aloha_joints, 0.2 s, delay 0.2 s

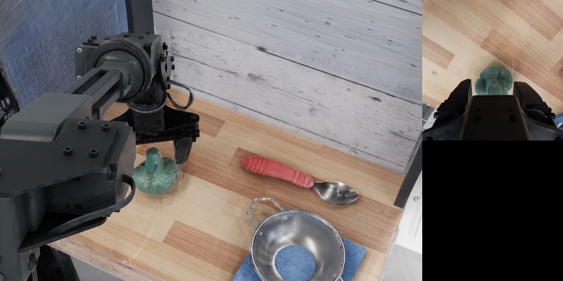R joints 20 22 12 2 55 -17, 332 122 54, 0 1 -100, 58 -81 -1, 50. Camera 0 -115 626, 53 26 -81, 44 -90 0
[0.351, 0.376, 0.203, 0.040, 0.958, -0.301, 0.99]

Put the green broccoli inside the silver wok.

[0.351, 0.384, 0.208, 0.040, 0.950, -0.301, 0.92]
